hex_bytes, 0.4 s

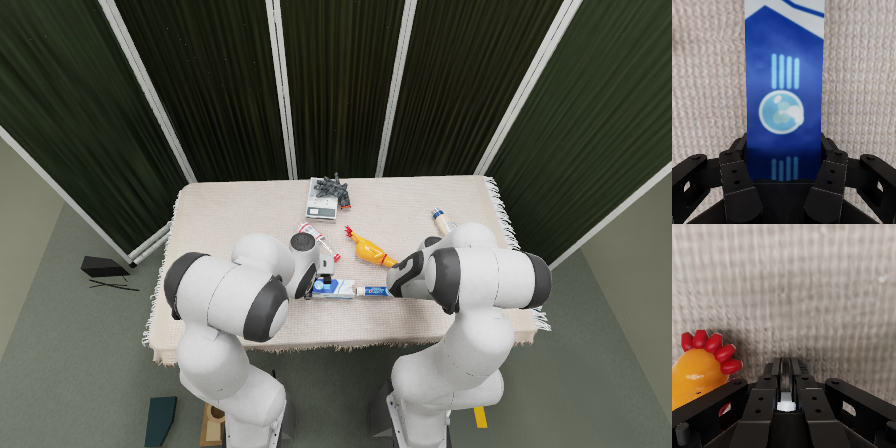R 310 1225 513, -1 100 -1, 3 -1 -100, 8. L -64 1191 504, 1 100 1, 3 1 -100, 52. Camera 1245, 2 84 54, 100 -3 0

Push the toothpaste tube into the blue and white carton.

8027FD804800800800E768038027FC80F8027FEDBB
